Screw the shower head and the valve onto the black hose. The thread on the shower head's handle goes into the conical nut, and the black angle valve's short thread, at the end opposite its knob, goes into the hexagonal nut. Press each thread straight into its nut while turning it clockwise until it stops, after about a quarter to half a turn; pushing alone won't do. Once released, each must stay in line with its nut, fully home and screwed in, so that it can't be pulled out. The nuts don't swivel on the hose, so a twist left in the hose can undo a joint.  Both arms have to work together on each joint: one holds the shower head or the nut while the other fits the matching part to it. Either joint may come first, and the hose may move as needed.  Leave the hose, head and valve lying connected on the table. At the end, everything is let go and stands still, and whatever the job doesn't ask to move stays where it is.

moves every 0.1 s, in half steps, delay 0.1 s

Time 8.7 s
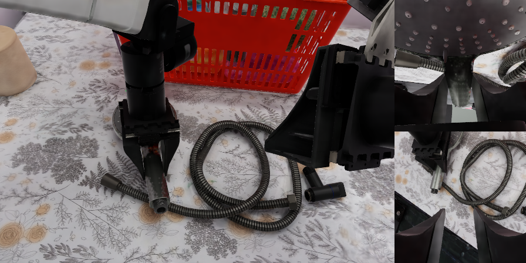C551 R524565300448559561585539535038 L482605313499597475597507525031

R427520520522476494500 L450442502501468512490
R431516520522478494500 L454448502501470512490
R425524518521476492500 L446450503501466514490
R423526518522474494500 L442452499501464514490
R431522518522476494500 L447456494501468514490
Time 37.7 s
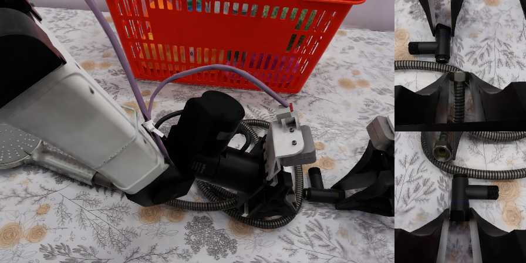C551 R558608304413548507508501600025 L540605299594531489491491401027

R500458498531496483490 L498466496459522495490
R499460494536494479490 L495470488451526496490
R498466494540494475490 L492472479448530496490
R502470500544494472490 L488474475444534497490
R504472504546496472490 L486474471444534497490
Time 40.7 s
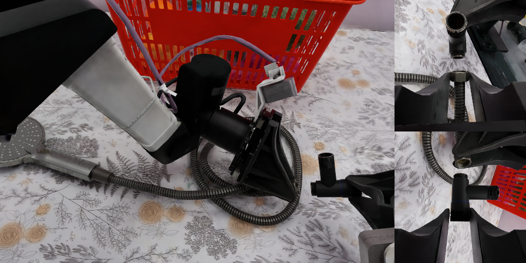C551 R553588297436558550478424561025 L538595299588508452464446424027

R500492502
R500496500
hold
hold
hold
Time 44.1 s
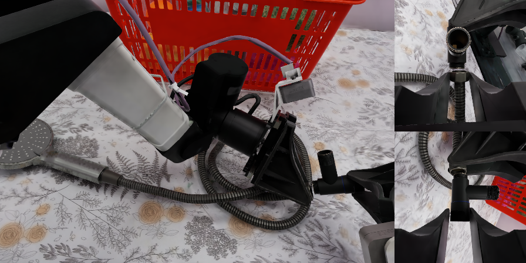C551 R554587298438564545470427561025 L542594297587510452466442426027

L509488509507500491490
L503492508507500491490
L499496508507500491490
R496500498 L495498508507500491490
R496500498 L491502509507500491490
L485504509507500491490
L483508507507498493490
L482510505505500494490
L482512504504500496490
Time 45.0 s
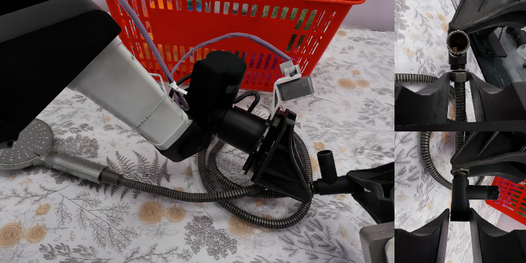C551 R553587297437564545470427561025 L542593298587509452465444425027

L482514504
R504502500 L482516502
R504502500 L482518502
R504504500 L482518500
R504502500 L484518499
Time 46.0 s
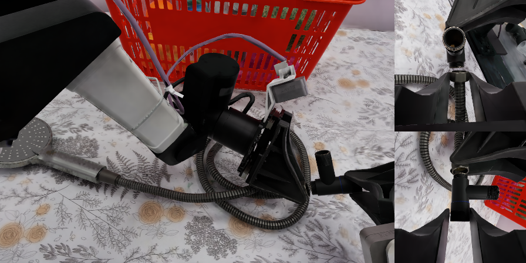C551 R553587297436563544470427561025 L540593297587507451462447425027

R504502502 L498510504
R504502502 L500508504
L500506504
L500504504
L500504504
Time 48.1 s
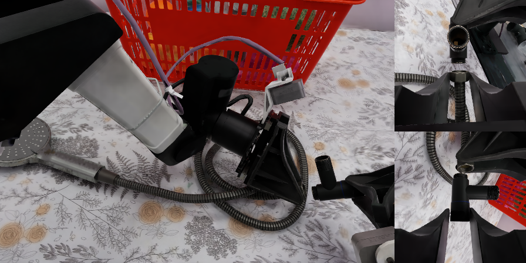C551 R553587296441568544466430562025 L540595298587508452464445425027

L512492497
L516490497
L520488496
L522486494
L526482494
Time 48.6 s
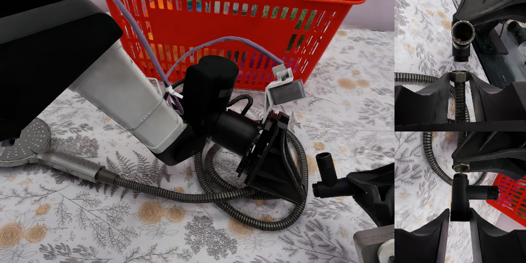C551 R553586296441567545466429562025 L540595298588508452464445425027

L524482494
L522482494
L519484492
L519484492
L517482493
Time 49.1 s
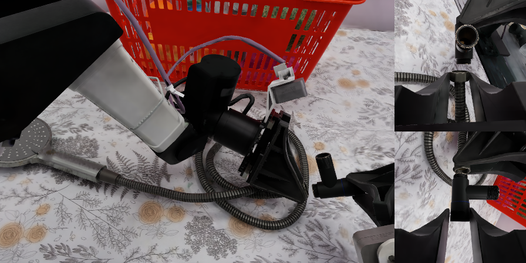C551 R553587296441568544466429562025 L541595299588509454466444424027

L515484493504504496490
L511486491504504496490
L507488493
L505488494
R496500498 L504490496
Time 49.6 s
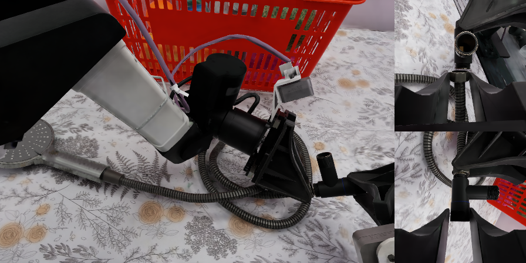C551 R553587297442568545466429562025 L543594298588509453466444425027

R496500498 L502490498
R496500496 L500492502
R496500498 L500492502
R496500498 L500492502
R496500498 L500494504
R496500498 L500494504
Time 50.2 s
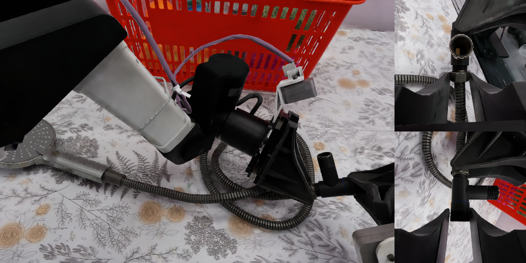C551 R553587297442568545466430562025 L543594297587509452464445425027

R496500498 L498496504
R496500498 L498496504
L498498504
L498498504
L498498504
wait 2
L504496502
L508494499
L512490499
L514488501
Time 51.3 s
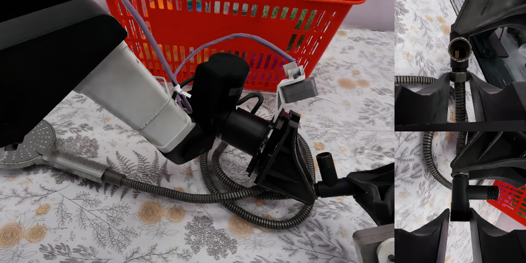C551 R553586297442568545466429562025 L543593297587508452463446425027

L514490501
L510492503
R500502498486506501490 L510492503508492499490
R500502498472514502490 L510492503518488498490
R500500498458522504490 L510492503526482498490
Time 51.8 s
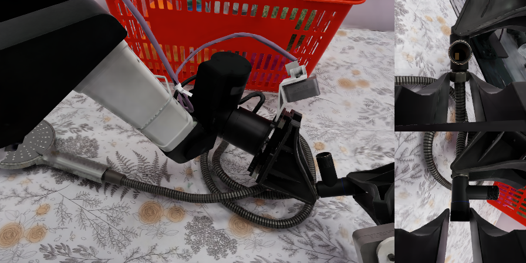C551 R553587297442568544467431564025 L544593297587509451463445425027

R500498498452526504490 L510490503532478497490
R499498494450526504490 L508490503538476495490
R499500492450528504490 L510492501540478495490
R499500488450528504490 L508492499540478495490
R499500488448528504490 L508490499542480494490
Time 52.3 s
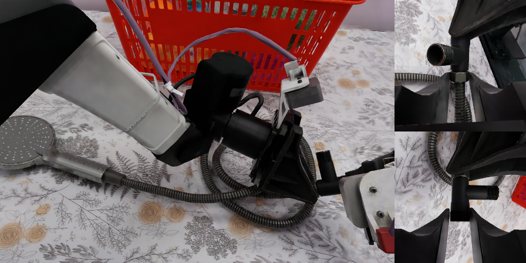C551 R553587298446578532479451585025 L544594298592516463473456414027

R499498486448528504490 L508486499542480492490
R499496486448528506490 L506484501542480492490
R499498484460520507490 L502486500533486491490
R498498482474514506490 L496488500525492492490
R498496480484508505490 L496488498517496493490
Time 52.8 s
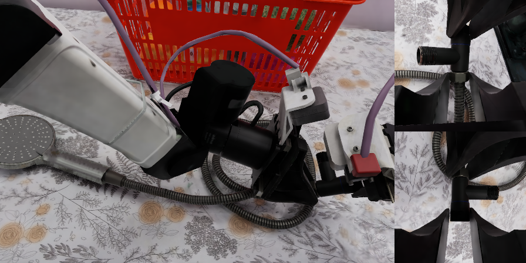C551 R553588299449584518493475597025 L545595298595522476483472405027

R498494482488504505490 L496488498513498493490
R499494484490502503490 L498486498511498493490
R499496484492502503490 L498488498509498493490
R499496484492502503490 L498488498509498493490
R499498486492500503490 L498490500508498495490
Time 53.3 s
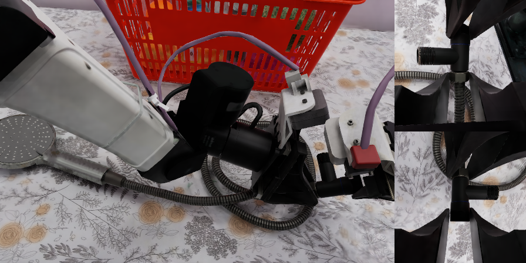C551 R553587298449584517496478597025 L544594298595521477483476405027

R501500490 L500492504506498496490
R501500492 L501492508506498496490
R501502494 L501496508
R500504496 L501498506
R500504496 L502498504
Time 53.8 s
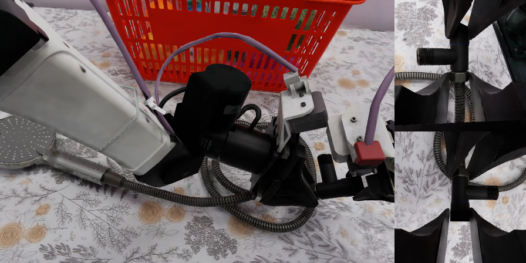C551 R553587297448584516497480598025 L544594297595520478482478404027

R500502496 L502498504
R500504496 L502498504
R500502498 L502498504
R500502498 L502498504
R500502498 L502498504
R500502496 L502498504
R500502498 L502498504
R500502498 L502498504
R500502498 L502498504
R500502498 L502496504
R500502498 L502498504
R500502498 L502498504
R500502498 L502498502
L502498502
R502502498 L502498502500500500508
R500502498 L502498502
R500502496 L502496502499498492500
R500502496 L502496502497496484500
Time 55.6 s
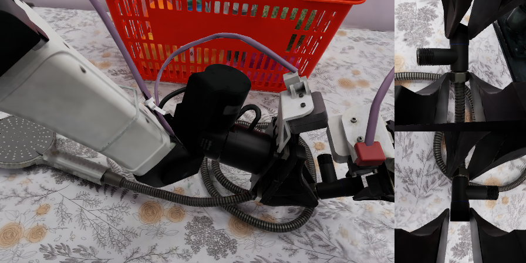C551 R553587297448584516496479598025 L544594297595520478482479404027

R502502496 L502496502496496476500
R502504496 L502496502494496472500
R500502498 L502494502494496478500
R500502498 L500494502493498487500
L500492504493498493500
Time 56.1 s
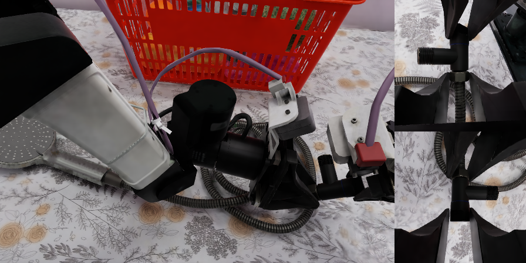C551 R553587297448584515496480598026 L545594297597510480482481404027

L500494504494498497500
L498494504496498496490
L498494504
L498494504
L500494504
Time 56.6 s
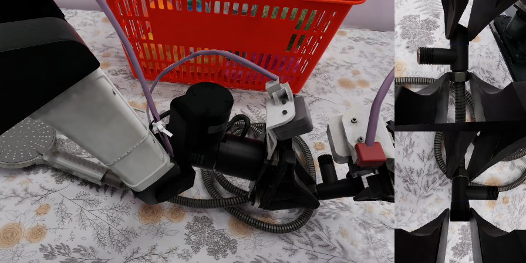C551 R553587297448584515496480598026 L545594297598508480482481404027

L500494504
L500496502
L500496502
R500504498 L500496502
R500504498 L500496502
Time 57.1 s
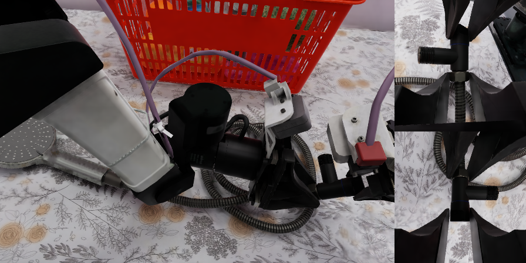C551 R553586297448584515496479598026 L545594297598507480482480404027

R500504498 L500496502
R500504498 L500496502
R500504498
R500504498
R500504498 L500496502
R500504498 L502496502
R500504498488508501490 L502496502508496499490
R500504498476514502490 L502496502514492499490
R500504496466520503490 L502496502520488498490
R499504494458524504490 L502496500526484498490
R501504488456526504490 L502496498530484499490
R501502486454528504490 L502494500534482499490
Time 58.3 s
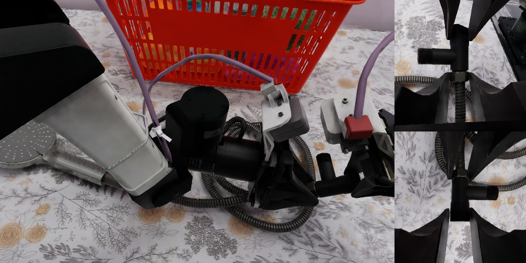C551 R553587299448585508501492600025 L545594298599507485487484402027

R501500486454528504490 L500492500534482499490
R501498484452528504490 L500490500536482499490
R500498482462526503490 L498492500528488500490
R502498480470522503490 L494494501520496500490
R504498478480516500490 L490496497514500501490
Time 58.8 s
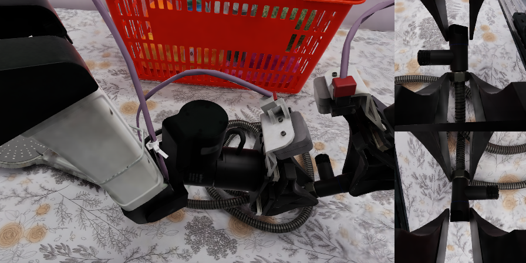C551 R553587299446584496511512599025 L545595298600508495496495400027

R504498480484514499490 L486498495512502501490
R504500480484512499490 L486500495512502503490
R506500479486512497490 L488500495510502503490
R506502481486510497490 L490500497510502503490
R507502483488510497490 L490502497510502505490
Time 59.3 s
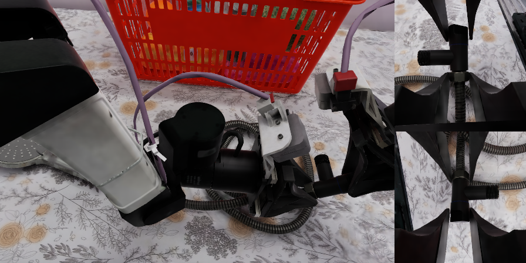C551 R552587299445583495514515598025 L544595298600506495495496400027

R507502483490506497490 L490502499510502505490
R507502485492504497490 L490502499510500505490
R507504487494502495490 L492502501510500505490
R509504489496500494490 L494504502510500503490
R511506491495500492490 L496506504508500503490
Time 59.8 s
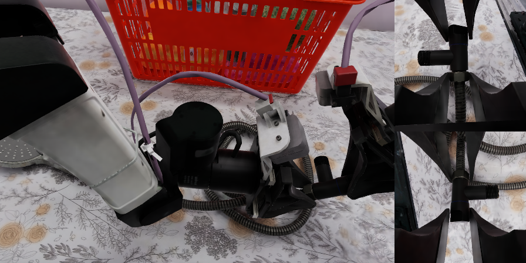C551 R551586298443582494517518597025 L543594297600507494494498400027

R511506491497500492490 L498506504
R511506491498498494490 L498506504
R511506491498498494490 L498508504
R511506493498498494490 L498508504
R509506491498498494490 L498506504
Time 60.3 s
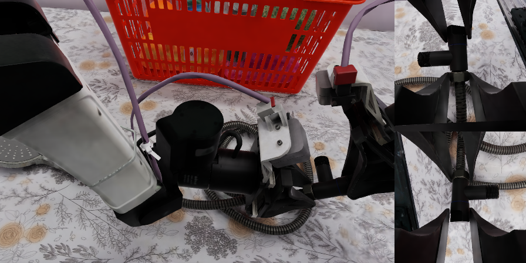C551 R551586298443582494517519597025 L543594297599507493493502400027

R509506491498498494490 L494510504
R509506491498498494490 L490512505
R509506491498498494490 L490512505
R509506491498498494490 L490512505
R509506491498498494490 L492512505
R511506491498498494490 L492512505
R511506493498498494490 L492512505494498502490
R511506491498498494490 L492512505496498502490
R509506491498498494490 L492512505494498502490
R509506491498498494490 L492512505494498502490
R505504494 L494508502496498502514
R504502498500500498490 L496504500498500500512
L496492500498500500510
R501502508506498501490 L496488496494500502500
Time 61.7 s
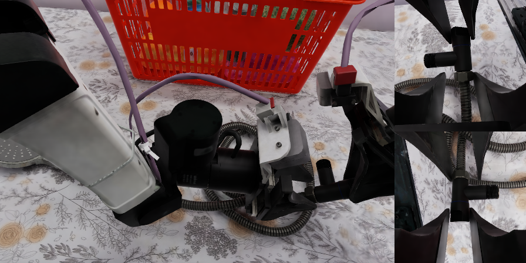C551 R552586297443582493519522596025 L543593297600506493493507400039

R504510500509502509490 L488470497490500503500
R505516492513506515490 L482456498488500503500
R510530479518514525490 L472448498486500503500
R508538475525520534490 L464452501484500505500
R501534506542526543490 L456496478475508518500
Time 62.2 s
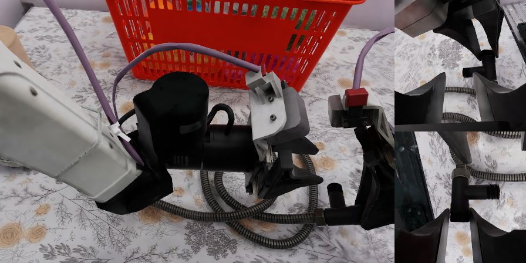C551 R555591287441580489527532591025 L541576302600497499499516401039

R497532532554528548490 L454538460466514529500
R496536549560526547490 L458568455463518533500
R501540556564526545490 L466576455461520533500
R502542566567524538490 L482584451462522531500
R506544574571524534490 L490590451462522531500
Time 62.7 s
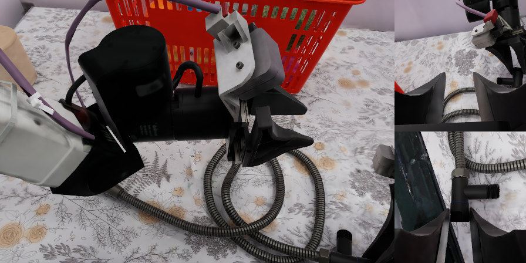C551 R556601275423563507542542580025 L533564305600494503505520402039

R509536580572516522490 L496592450462522531500
R517532583571512510490 L498592450462520529500
R523520586570502496490 L498588452464520527500
R529518582563500487490 L498584452464520527500
R531516578559496481490 L500578454466518525500
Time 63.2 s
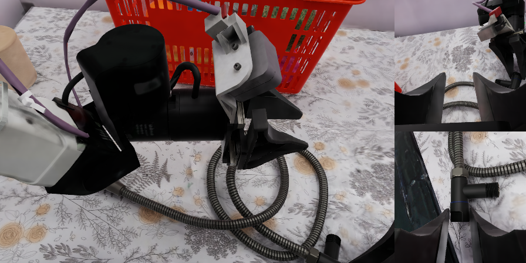C551 R553606274414545525546546576025 L532566304600497502502518402039

R532516574554496479490 L501566464470514521500
R532514572554496479514 L502552474475510516500
R532514572552496478513 L500538482483506511500
R532502570550496478512 L501516490490504505500
R527486558544496480500
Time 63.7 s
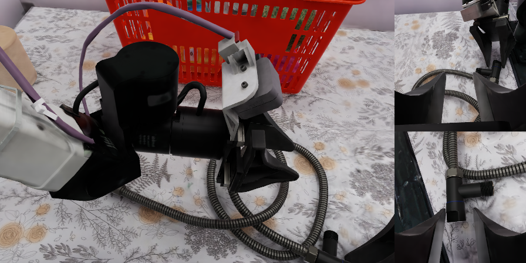C551 R554607277414544528546540579037 L532575299600507495495504400039

R526466550539496483500 L502494502
R526454548533498485500 L502494504
R524448546529498488500 L502494504
R521452540525498488500 L502492504
R517460535523498490500 L502492504
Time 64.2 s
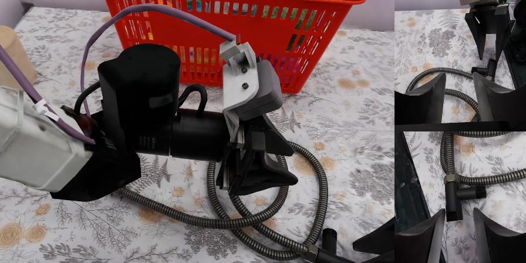C551 R556601279416544531547532582037 L532576298599508494494501400039

R517466535521498490500 L502492504
R519470537521498490500 L502492504
R519472537523498488500 L502492504
R519472539525498488500 L500494504
R519472539525498488500 L500496504
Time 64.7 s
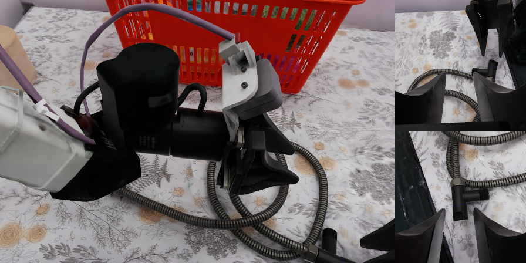C551 R556596279415544531547533582037 L532576298600507494494502400039

R519476539525498488500 L500496502
R519484541525498488500
R519490539525498488500
R519492541525498488500
R519492541525498488500
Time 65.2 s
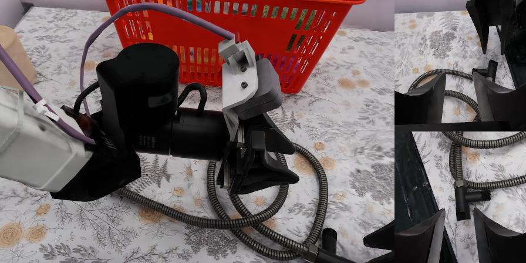C551 R556594278415544530547534582037 L532575298600507494494502400039

R522492542525498488500
R519494541525498488500
R517498535521498490500
R512502525515500493500
R509502517511500493500
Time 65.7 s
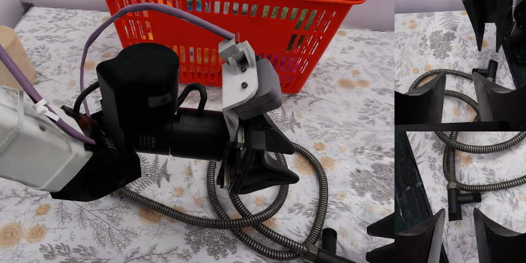C551 R557593282416544533547526584037 L532575298600507494494503400039

R505502512508500495500
R502502506
hold
hold
R500500496
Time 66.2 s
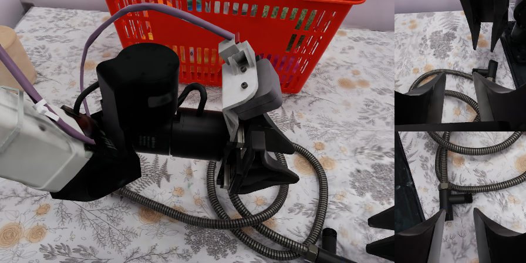C551 R558593284418544535547520586037 L532575298600507494494503400039

R498500496
R498500496
R498500496
hold
hold
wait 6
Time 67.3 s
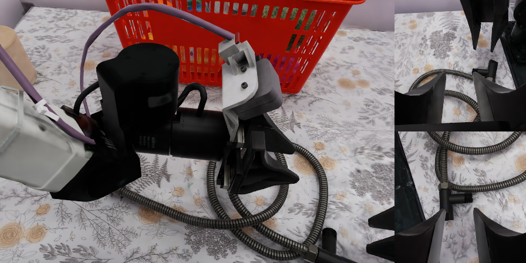C551 R558593284418545535548521585037 L532575298600507494494503400039

hold
hold
hold
hold
hold
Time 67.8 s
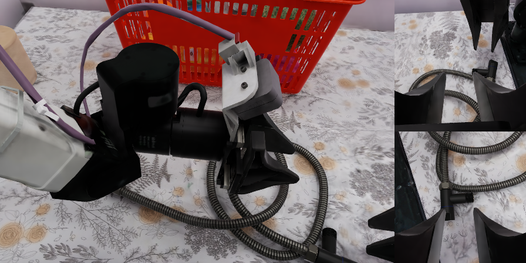C551 R558593284418545535548521585037 L532575298600507494494503400039

hold
hold
hold
hold
hold
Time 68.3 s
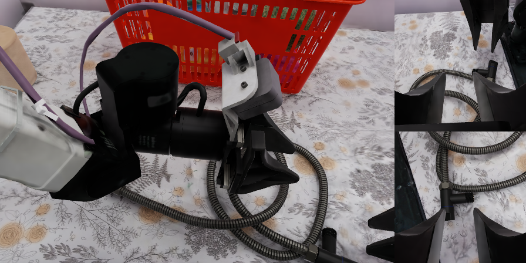C551 R558593284418545535548521585037 L532575298600507494494503400039

done
